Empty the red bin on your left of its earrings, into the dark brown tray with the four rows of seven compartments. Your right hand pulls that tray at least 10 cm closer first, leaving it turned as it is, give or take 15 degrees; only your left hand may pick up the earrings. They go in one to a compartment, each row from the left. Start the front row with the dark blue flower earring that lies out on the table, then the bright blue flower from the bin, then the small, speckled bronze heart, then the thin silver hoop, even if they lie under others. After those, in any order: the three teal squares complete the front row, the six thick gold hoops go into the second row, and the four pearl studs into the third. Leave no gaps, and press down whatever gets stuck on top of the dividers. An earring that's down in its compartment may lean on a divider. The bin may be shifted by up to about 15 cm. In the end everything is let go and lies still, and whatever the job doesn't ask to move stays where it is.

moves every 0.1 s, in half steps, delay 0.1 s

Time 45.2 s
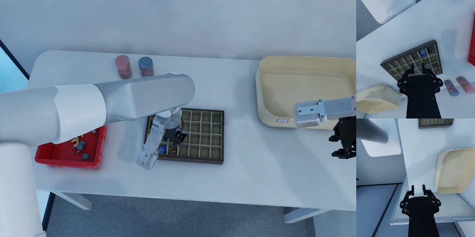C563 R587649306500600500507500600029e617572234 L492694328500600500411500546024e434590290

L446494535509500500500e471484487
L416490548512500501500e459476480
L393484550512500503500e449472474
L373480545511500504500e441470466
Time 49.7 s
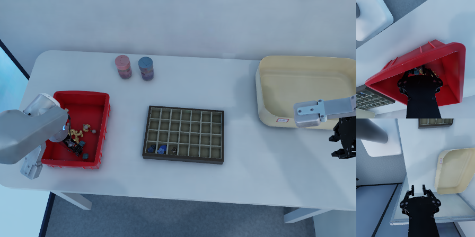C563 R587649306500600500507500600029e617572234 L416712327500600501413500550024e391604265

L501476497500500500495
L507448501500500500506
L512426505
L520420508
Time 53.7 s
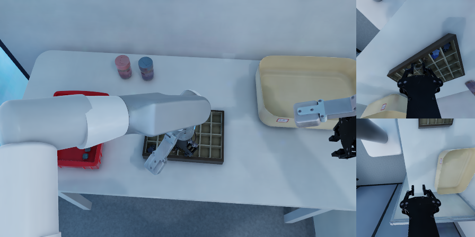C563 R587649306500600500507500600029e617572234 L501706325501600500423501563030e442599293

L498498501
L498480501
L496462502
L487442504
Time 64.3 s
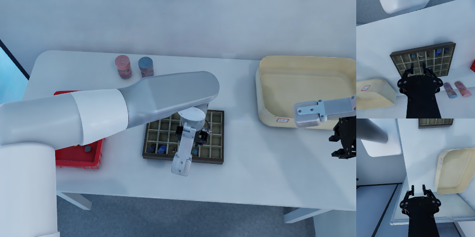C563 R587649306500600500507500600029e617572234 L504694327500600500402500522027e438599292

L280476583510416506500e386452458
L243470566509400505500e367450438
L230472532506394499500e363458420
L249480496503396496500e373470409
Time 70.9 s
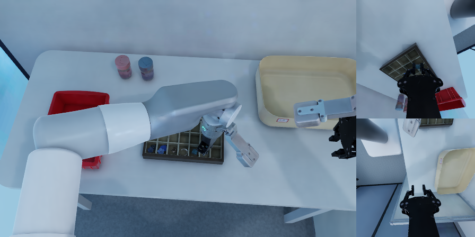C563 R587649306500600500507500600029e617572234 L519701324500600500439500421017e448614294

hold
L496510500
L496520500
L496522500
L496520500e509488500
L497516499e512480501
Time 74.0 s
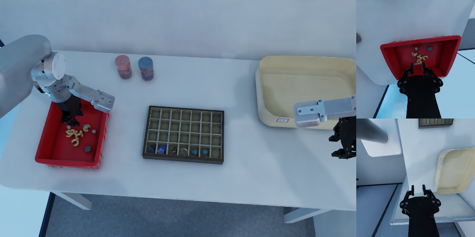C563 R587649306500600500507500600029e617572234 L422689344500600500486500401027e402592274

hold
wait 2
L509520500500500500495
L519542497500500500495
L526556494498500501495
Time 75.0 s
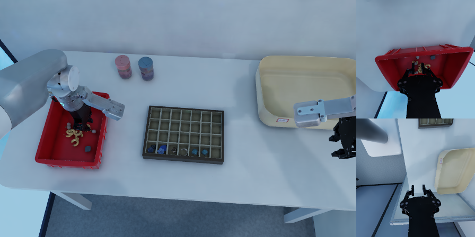C563 R587649306500600500507500600029e617572234 L428702344500600500486500401022e403600277

L507548496
L502536499
L504528498e499526503
L502518499e496522500
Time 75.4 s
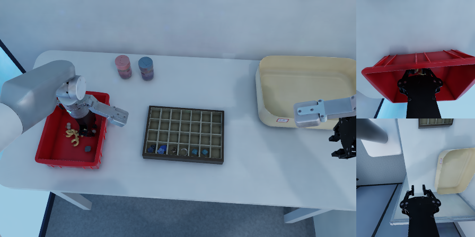C563 R587649306500600500507500600029e617572234 L429710344500600500486500401022e404605279

L500514496
L497508499500498500495
L500504500500500500495
L500502500500500500492
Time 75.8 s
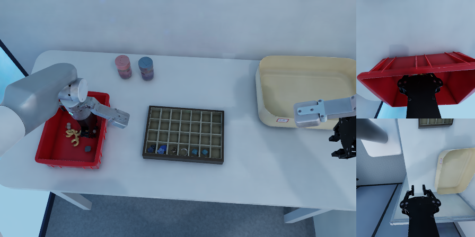C563 R587649306500600500507500600029e617572234 L429713344500600500486500401019e404607279

L500502500500500500492
L500502500500500500493
L500502500500500500495
L500488500500500500495
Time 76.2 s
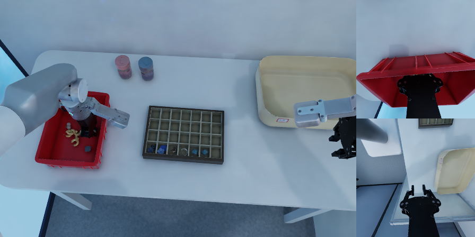C563 R587649306500600500507500600029e617572234 L429713343500600500486500401011e404607279

L500474500500500500495
L501446502500500500495
L499426503500500500506
L501418506
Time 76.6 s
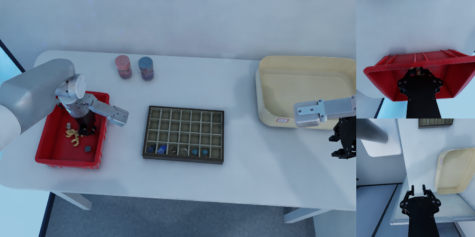C563 R587649306500600500507500600029e617572234 L429706343500600499486499401010e403604278

L501420506
L502426504
L500432504
L499460503
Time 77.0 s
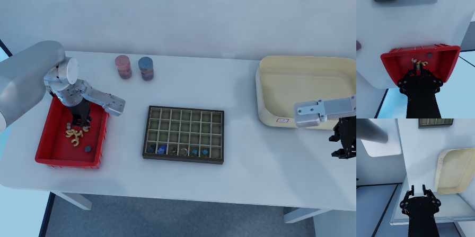C563 R587649306500600500507500600029e617572234 L429692343500600499486499401011e401598275

L501484502
hold
hold
hold
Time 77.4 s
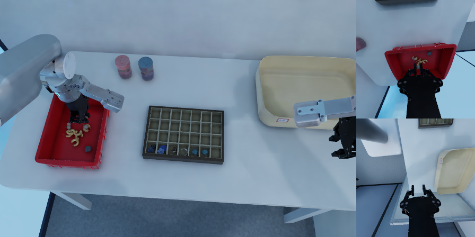C563 R587649306500600500507500600029e617572234 L429688344500600500486500401011e401597275

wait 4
L517504507501510502500e512502510
L564516526504536503500e542504535
L632534538504566503500e583512564
L686550529500584504500e614524578
L709560504496590502500e627534574
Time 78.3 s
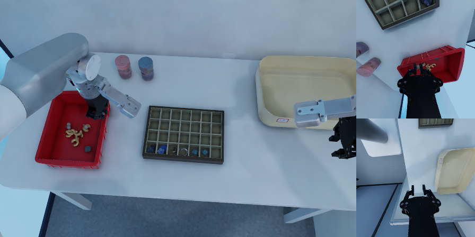C563 R587649306500600500507500600029e617572234 L445692349498600502456501410011e410598282

L696558482494580496500e615536553
L633542475494550496500e579526530
L558520487497520499500e535512512
L514506497
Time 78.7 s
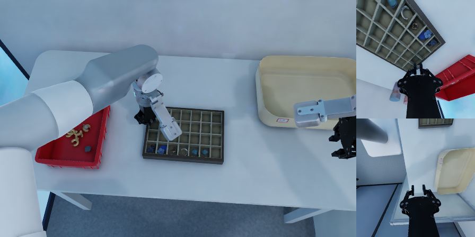C563 R587649306500600500507500600029e617572234 L477701347500600500420500440011e429603291

hold
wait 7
L503508501
L504518503
L502520499
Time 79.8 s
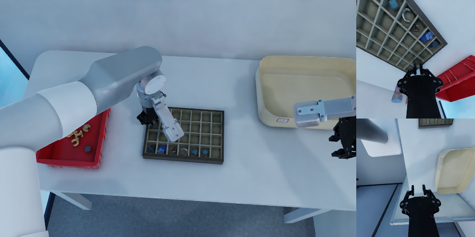C563 R587649306500600500507500600030e617572234 L478702347500600500420500440011e431604292

L499518498
L497516499
L497514499e510494502
L497508499500500500514e510490502
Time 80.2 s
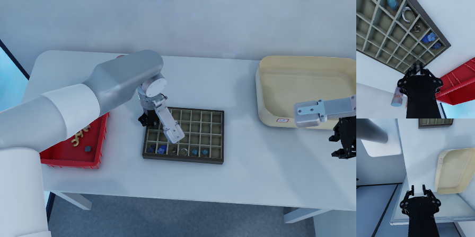C563 R587649306500600500507500600030e617572234 L479706347500600500420500440011e432606292

L496500502501500502511
L499498503500500500507
L498498501
L496480500
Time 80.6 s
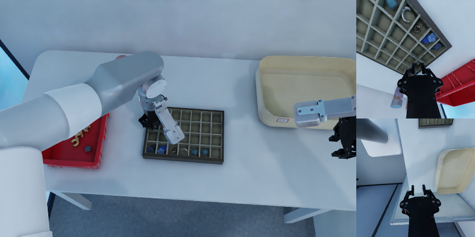C563 R587649306500600500507500600030e617572234 L479706347500600500420500441021e433604292

L496462500
L487442504
L480430505
L485452505
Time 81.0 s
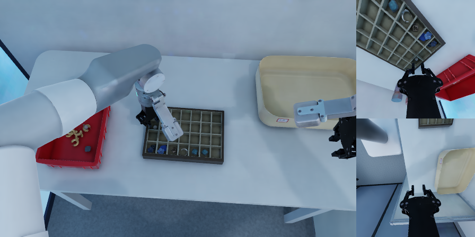C563 R587649306500600500507500600030e617572234 L477699347500600499419499441021e431601292

L495480504e498480496
Le504490498
hold
hold
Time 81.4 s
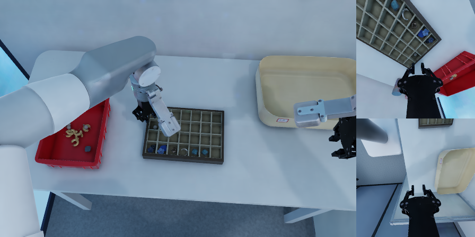C563 R587649306500600500507500600030e617572234 L476694347500600500420500440021e429597290

hold
L487496500501494502500e491492495
L450488502503478501500e471478485
L401480502505458502500e441462471
L359472493508440503500e417452454
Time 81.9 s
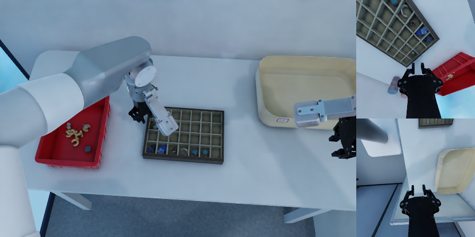C563 R587649306500600500507500600030e617572234 L470693347500600501426500432021e426594288

L343472474505430502500e405450437
L341476453502424499500e403456425
L357486436501426497500e408466420
L386494427498434496500e419478421
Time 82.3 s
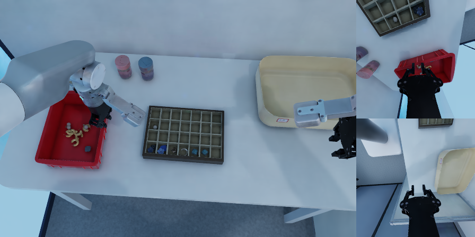C563 R587649306500600500507500600030e617572234 L440689340498600503469502405021e409586277

L421500430496450495500e438490437
L457502454497470495500e462496459
L483502479498488496500e489492483
L496500495e506486499
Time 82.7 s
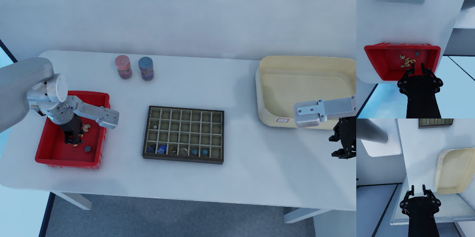C563 R587649306500600500507500600030e617572234 L426689329500600500498500400021e397585266

Le511484504
Le510484502
Le510484502
L497520499500498500506
L497542499500498500506
L498556496
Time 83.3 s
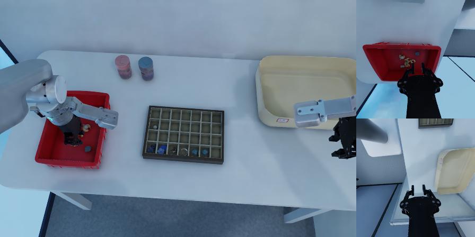C563 R587649306500600500507500600030e617572234 L426692329500600501499501400024e396587266

L501556497e487550511
L501554497e486556507
L501558493
L499556494
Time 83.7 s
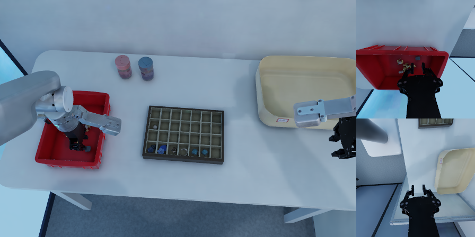C563 R587649306500600500507500600030e617572234 L426702329500600500499500400026e395594268

L501550497
L503538496e492544502
L501528497e487544495
L502522495
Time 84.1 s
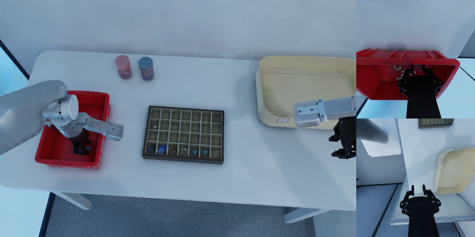C563 R587649306500600500507500600030e617572234 L426710329499600501499501400026e395600270

L497516495
L497508499500500500495
L498504501500500500495e492520493
L501502502500500500492e489522492
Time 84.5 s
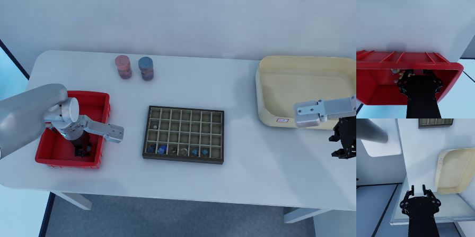C563 R587649306500600500507500600030e617572234 L426712329500600500499500400024e394604269

L501504497499498498492
L498504496500498500492
L497504499500498500492
L497490499500500500495
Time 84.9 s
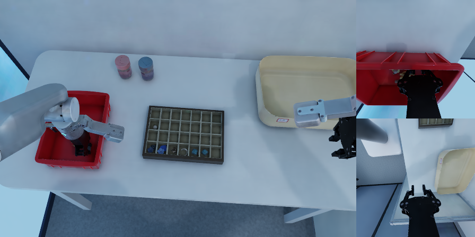C563 R587649306500600500507500600030e617572234 L426712329500600500499500400018e393606268

L499476498500500500495
L501448502500500500506
L502428504
L502420508
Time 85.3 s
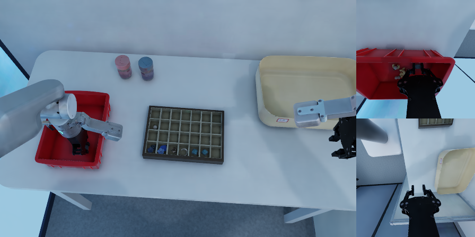C563 R587649306500600500507500600030e617572234 L426706328500600499499499400017e392603267

L501420506
L501428506
L503434505
L503460505
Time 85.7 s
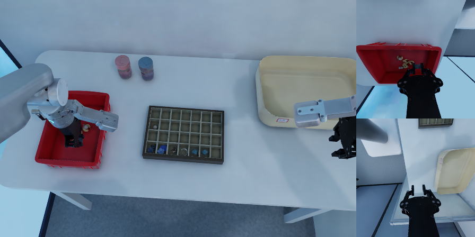C563 R587649306500600500507500600030e617572234 L426692328500600499500499400018e390599264

L503482505
L501496502
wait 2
L507498505e502500504
L521498516502506504500e514498520
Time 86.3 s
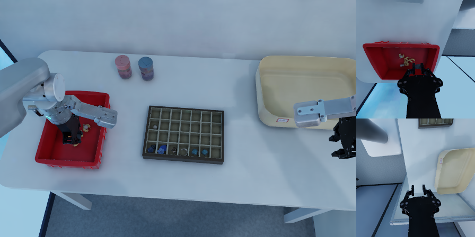C563 R587649306500600500507500600030e617572234 L426688329500600500500500400018e391597263

L542500531502514508500e534498541
L569502542503522510500e552498561
L597506548503528510500e572502574
L628512547501534511500e590510583
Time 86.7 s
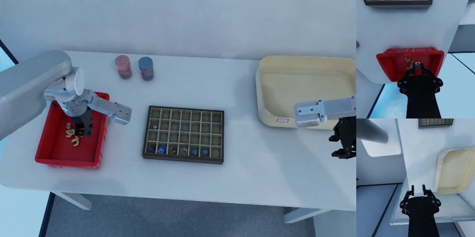C563 R587649306500600500507500600030e617572234 L435688336494600502489501401018e398597271

L659520538500538509500e608520585
L689530521499540503500e621530579
L705536500497540499500e627540569
L713538476496540497500e631548554
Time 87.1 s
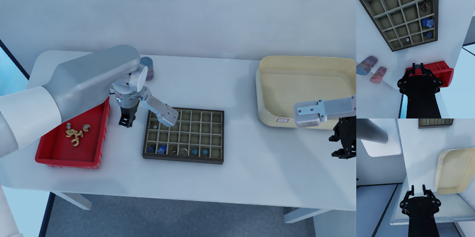C563 R587649306500600500507500600030e617572234 L467692343491599505465501407018e419601287

L715540453495538494500e633550540
L704538436492536493500e626550525
L682530426491530491500e613548512
L653524425491524491500e592540502
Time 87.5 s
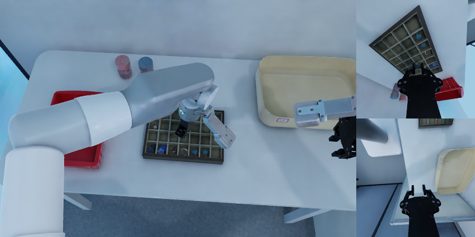C563 R587649306500600500507500600030e617572234 L507698334495600504442500418018e443609294

L614516437494518492500e570530497
L569510459496512495500e543518497
L529504481e519510497
L509502496
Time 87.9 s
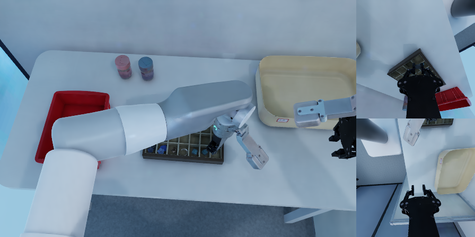C563 R587649306500600500507500600030e617572234 L526701324500600500434500425018e455615294

L504502498
L504500498
L505500496
L503500496
hold
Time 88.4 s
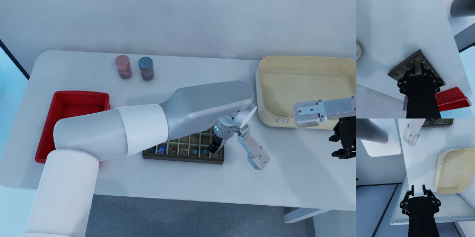C563 R587649306500600500507500600030e617572234 L527701324500600500434500425018e456615294

hold
L501510497
L498518496
L498520496
L497518499e504488500
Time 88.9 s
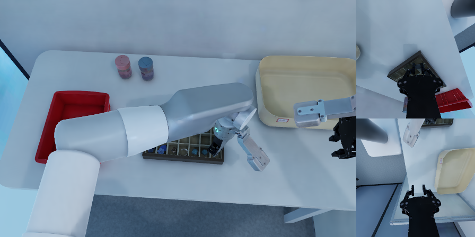C563 R587649306500600500507500600030e617572234 L527703324500600500434500425018e456616294

L498516501e507484501
L495510507
L498504505502498499514
L499502503500498500511
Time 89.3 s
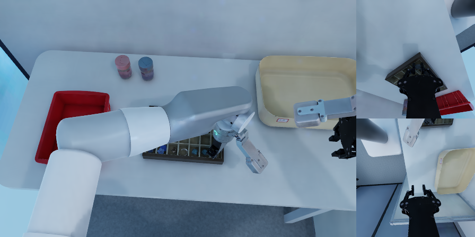C563 R587649306500600500507500600030e617572234 L527706323500600500434500425019e457615294

L498502501500500500507
L498500501e504482500
L496482502e503468501
L494462505
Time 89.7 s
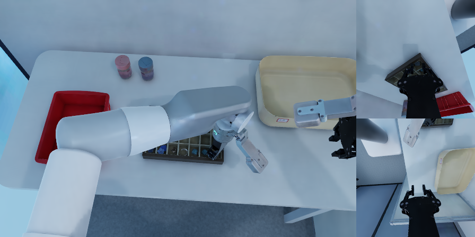C563 R587649306500600500507500600030e617572234 L527706323501600499434500425028e457613294

L489442505
L480430505
L486452507
L496482506e497476499
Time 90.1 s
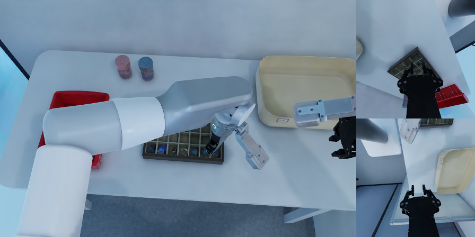C563 R587649306500600500507500600030e617572234 L525695324500600500433500426028e455607294

Le504486498
hold
hold
hold
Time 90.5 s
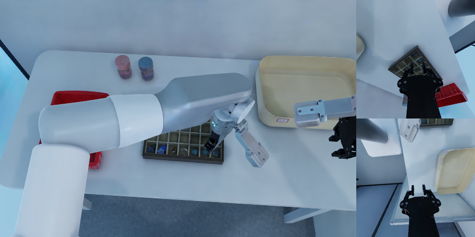C563 R587649306500600500507500600030e617572234 L524694324500600500434500425028e454604294

hold
hold
hold
hold
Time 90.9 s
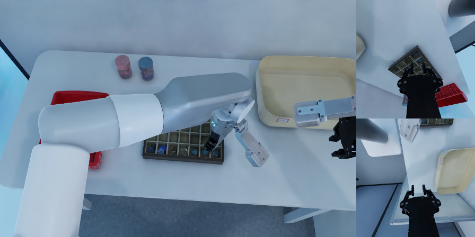C563 R587649306500600500507500600030e617572234 L524694324500600500434500425028e454604294

L495500509503500501500e497498499
L484500535512506501500e491492500
L465498570522512500500e479484499
L443492601530518503500e466478499
L424484622536522505500e458472496
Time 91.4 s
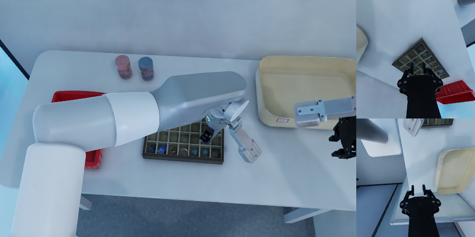C563 R587649306500600500507500600030e617572234 L520694334500599511428508431028e452602294

L410476631538528506500e450466493
L395468631538534510500e444462490
L384462619535538512500e438460486
L375462599528542515500e433458482
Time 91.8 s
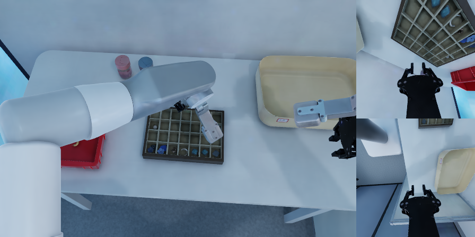C563 R587649306500600500507500600030e617572234 L503689360502593538413521455028e442595292

L362466577520542517500e430458476
L352476548509540518500e430460470
L342488515498538519500e428462466
L338498483489534519500e431466463
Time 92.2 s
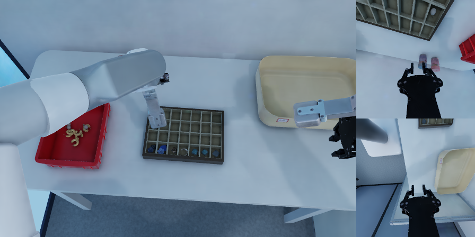C563 R587649306500600500507500600030e617572234 L477684373506588546401513489028e429588287

L333506455482528518500e431468460
L337512431474522515500e435474458
L343516412468516511500e440480458
L359516402466508508500e451480459
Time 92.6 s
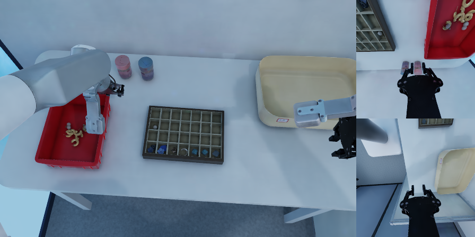C563 R587649306500600500507500600030e617572234 L445686362503595530401500511028e415583280

L377514398467502505500e471472463
L401510402470500502500e490464471
L423508415475498499500e508456480
L444506436482498500500e525450492
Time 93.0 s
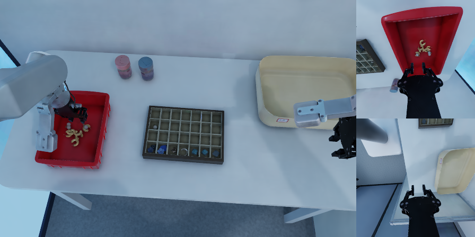C563 R587649306500600500507500600030e617572234 L421689341500600507401499515028e402586271

L468502462488498499500e540444505
L490500485e554438516
Le559436520
Le559436520
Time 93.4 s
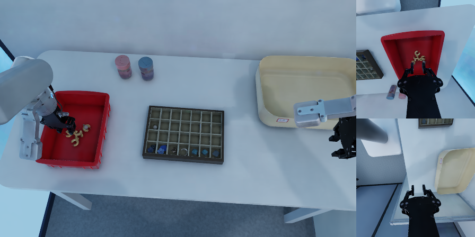C563 R587649306500600500507500600030e617572234 L416689334500600499401500514028e398587268

Le559436520
Le559436520
Le560436522
Le562436521
Le562436521
L498522501500504500506
L497542499502510499506
L499556494500510500500e483550502
L501556493497510499500e483554502
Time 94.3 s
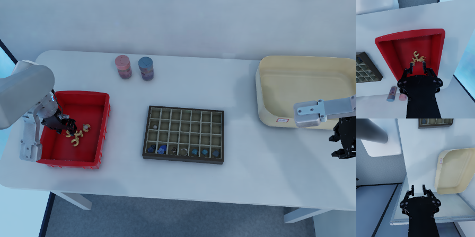C563 R587649306500600500507500600030e617572234 L414694335499600501402499518033e397590268

L503558492498512496500
L499558494499510498500
L500554496
L503550496e500538509
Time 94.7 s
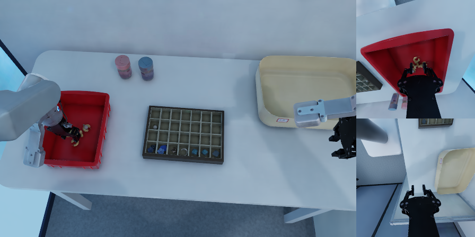C563 R587649306500600500507500600030e617572234 L414704335500600501403500525033e395598269

L503538496e498534505
L501530493
L500520496
L502514499
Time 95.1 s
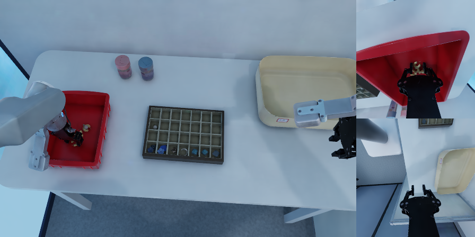C563 R587649306500600500507500600030e617572234 L414711334500600501403500526033e395603270

L503508501500502500495
L503504501500502500495
L504502500500500500492
L504504500500500500492e497512499
